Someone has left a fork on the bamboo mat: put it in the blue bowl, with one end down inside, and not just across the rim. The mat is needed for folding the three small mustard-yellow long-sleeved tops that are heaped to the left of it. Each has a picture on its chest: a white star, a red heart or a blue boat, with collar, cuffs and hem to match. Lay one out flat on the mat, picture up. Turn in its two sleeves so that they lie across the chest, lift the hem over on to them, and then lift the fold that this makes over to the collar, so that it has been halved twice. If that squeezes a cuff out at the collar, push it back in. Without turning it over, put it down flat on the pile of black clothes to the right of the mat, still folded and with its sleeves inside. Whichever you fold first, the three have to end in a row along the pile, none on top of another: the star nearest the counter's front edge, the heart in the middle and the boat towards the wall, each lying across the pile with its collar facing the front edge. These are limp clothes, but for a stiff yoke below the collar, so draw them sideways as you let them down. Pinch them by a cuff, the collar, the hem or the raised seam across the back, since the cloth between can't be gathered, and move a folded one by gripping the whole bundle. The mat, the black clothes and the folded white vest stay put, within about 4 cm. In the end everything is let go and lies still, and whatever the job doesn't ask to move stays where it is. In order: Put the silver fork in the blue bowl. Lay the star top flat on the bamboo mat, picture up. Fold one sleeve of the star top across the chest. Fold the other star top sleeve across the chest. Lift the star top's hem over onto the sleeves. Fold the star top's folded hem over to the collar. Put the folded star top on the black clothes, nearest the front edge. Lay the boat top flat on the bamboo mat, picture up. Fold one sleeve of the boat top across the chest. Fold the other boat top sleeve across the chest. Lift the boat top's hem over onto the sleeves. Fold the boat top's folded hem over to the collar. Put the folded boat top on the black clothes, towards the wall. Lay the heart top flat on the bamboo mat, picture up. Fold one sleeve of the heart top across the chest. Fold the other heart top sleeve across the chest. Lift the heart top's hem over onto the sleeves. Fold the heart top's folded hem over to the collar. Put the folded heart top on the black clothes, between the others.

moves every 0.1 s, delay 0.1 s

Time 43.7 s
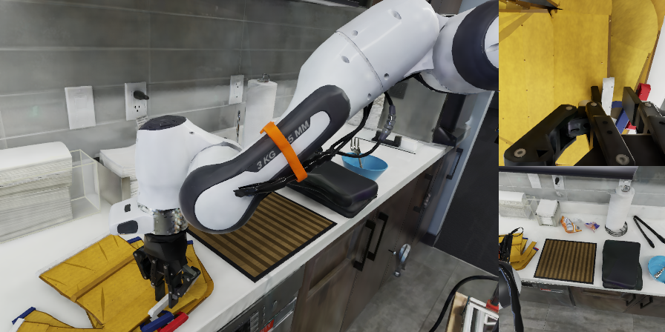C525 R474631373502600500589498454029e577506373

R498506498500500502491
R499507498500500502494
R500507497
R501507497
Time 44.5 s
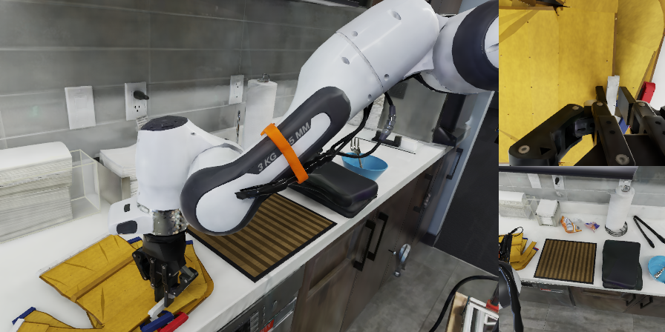C525 R473631373500600501589500454020e577506373

R502506498
R502506498499500500481
R502506498499500500481
R503506497499500499484
R503507498499500499489
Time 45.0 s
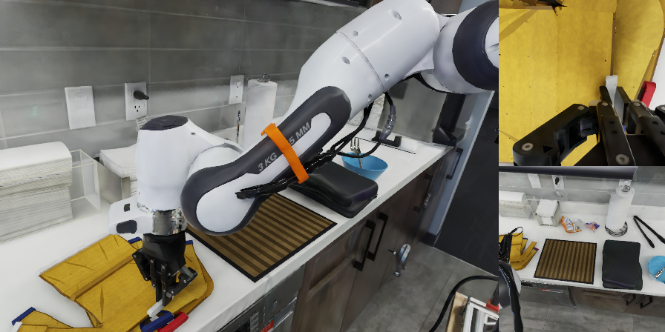C525 R473631373500600501589501454012e577506373

R503507498499500499489
R503507498499500499489
R503507498
R503507498
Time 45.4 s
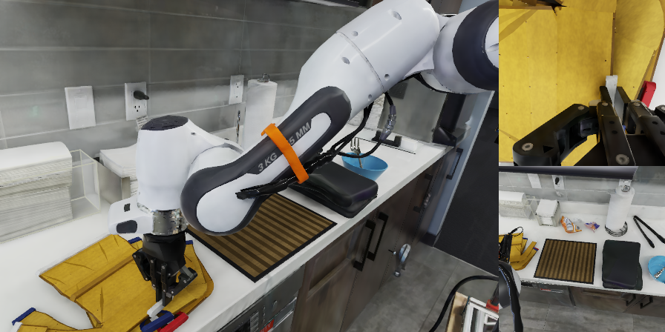C525 R473631373500600501588501453012e577506373

R503507498
R503507498
R503507498
R503507498
R503507498
R503507498
R503507498
R503507498
R503507498
R503507498
R503507498
R503507498
R503507498
R503507498
R503507498
R500498501500499500490
R496489504501499501490
R489471510503499503490
R482453516505498505490
R477434521506498506490
R476421524507498507490
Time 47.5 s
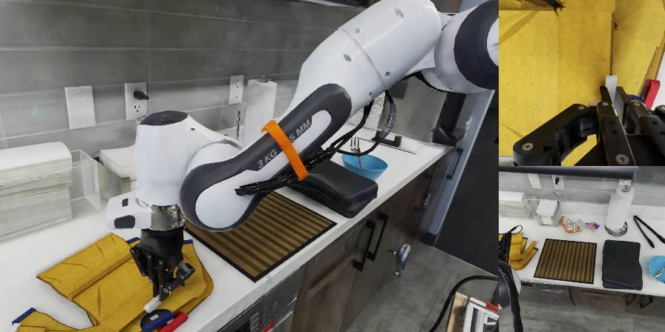C525 R470627374497600502589504454012e578505373

R482415523508499507490
R488414521509500507490
R496414518510500507490
R502415516511502508490
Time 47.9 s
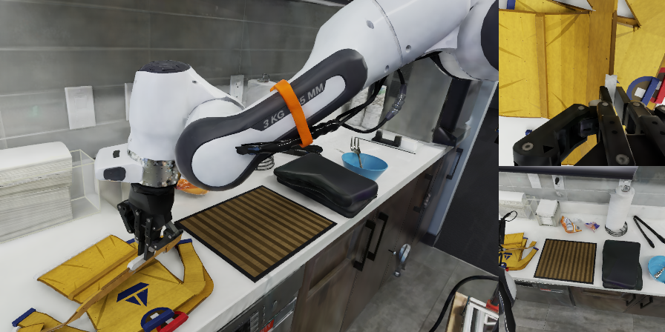C525 R462607380487599509587516454011e583500370

R512417512508508507490
R521420509505513505490
R533425507501519504490
R540429505498522503490
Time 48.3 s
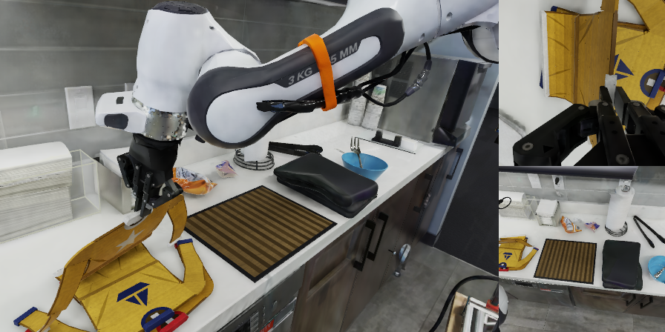C525 R461586383479596517582527449011e591493366

R544442507495528504490
R544454510493533504490
R543468514491538505490
R540478516490542506490
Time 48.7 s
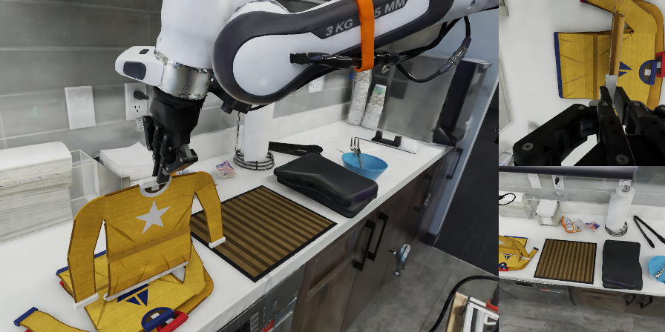C525 R469571386479596520563529428011e601487361

R538485518489544507490
R537488518489545507490
R536488519489545508490
R534488519489546508490
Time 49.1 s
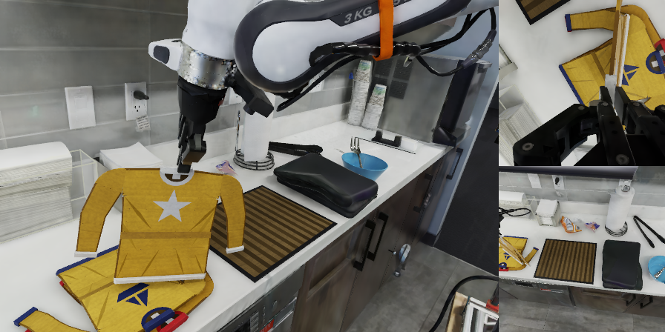C525 R478569392481596519524524406011e607485359

R533488520489545509490
R532488521489545510490
R532489523490545511490
R532489525490545512490
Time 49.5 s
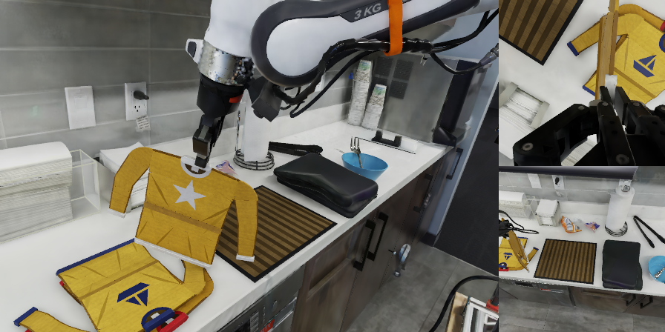C525 R485569400482597518477514404011e612483358

R532490526491545512490
R532491527491545513490
R532491527491545513490
R531491527491545513490
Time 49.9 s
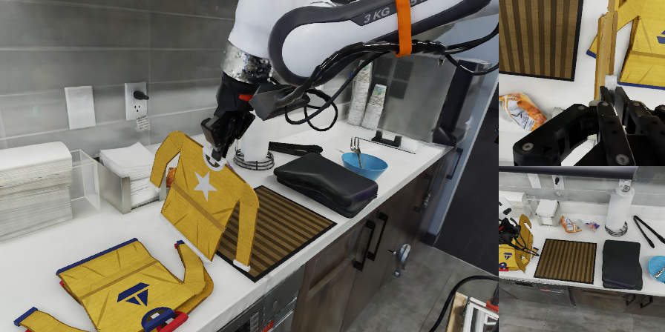C525 R493569410480596519435502424011e617482357

R529491528491545513490
R527492529491545513490
R523493534491543515490
R521494540491542518490
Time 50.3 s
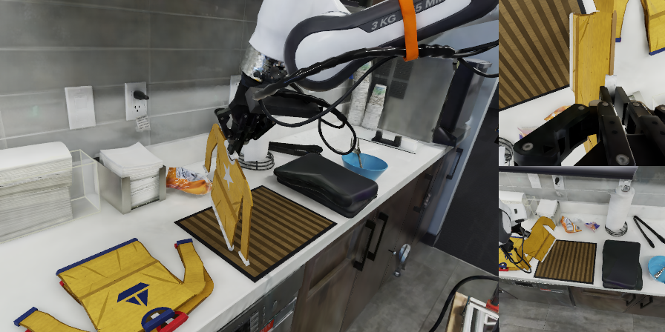C525 R500569421477595522409487461011e620481356

R517494546492542520490
R515495550492542521490
R511495551493541522490
R507496551493541522490
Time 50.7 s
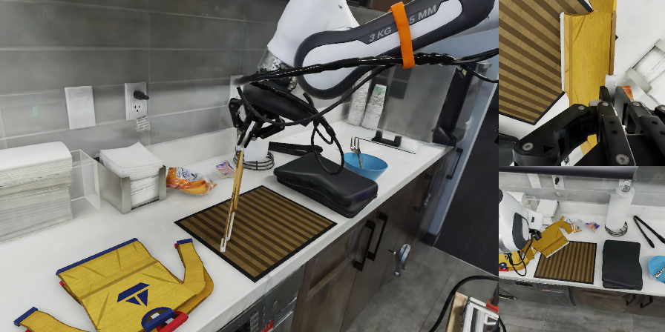C525 R504570436469591527406467504011e621481357

R500498552494536521490
R495500553495530520490
R488501555499522519490
R483501557501517517490
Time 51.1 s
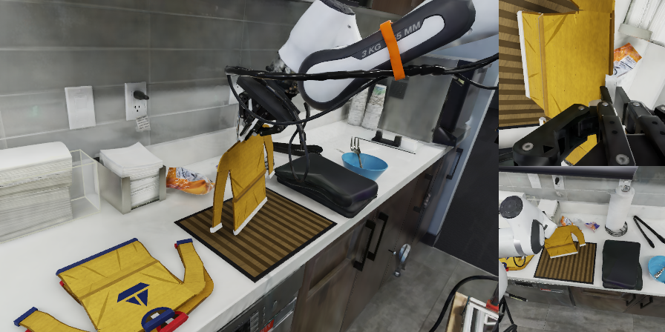C525 R505571451460585535423449537011e619482362

R478500558502514516490
R474499559502512516490
R475496553503510514490
R477496546502508511490
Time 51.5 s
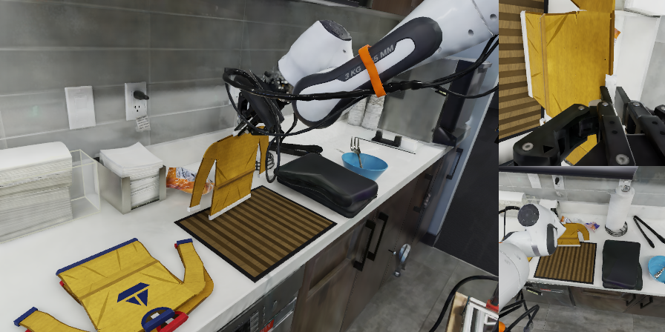C525 R500573465452577542439436547011e613485370

R483494532502505507490
R487491520501503504490
R491488511
R494487507
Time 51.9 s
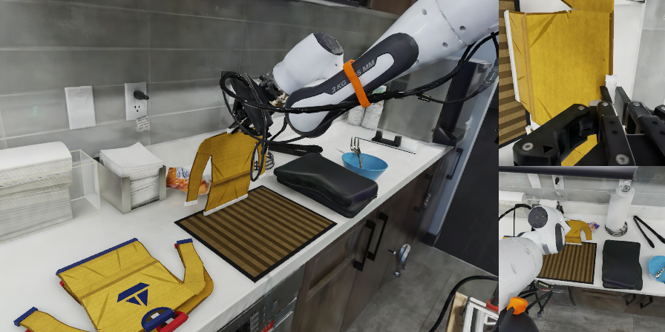C525 R497575473449573546446431549011e609488377

R496487506
R497488506
R498491506
R500494504
